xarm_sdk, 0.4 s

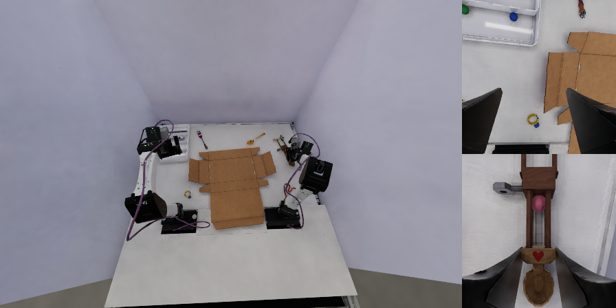R 389 -439 46, 73 5 -68, 17 -98 11, 40. L 323 330 223, 61 -4 -79, 15 -98 17, 85. Camera -167 16 957, 54 -3 -84, -3 -100 1
right.set_servo_cartesian([389.2, -438.7, 46.4, 171.0, -46.1, 16.5])
right.set_gripper_position(363)
left.set_servo_cartesian([322.9, 330.3, 223.4, 168.0, -36.2, 15.6])
left.set_gripper_position(775)

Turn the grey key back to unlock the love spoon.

right.set_servo_cartesian([377.7, -406.0, 109.4, 175.3, -48.3, 12.6])
right.set_gripper_position(0)
left.set_servo_cartesian([317.7, 307.9, 226.0, 163.3, -28.6, 25.7])
left.set_gripper_position(688)
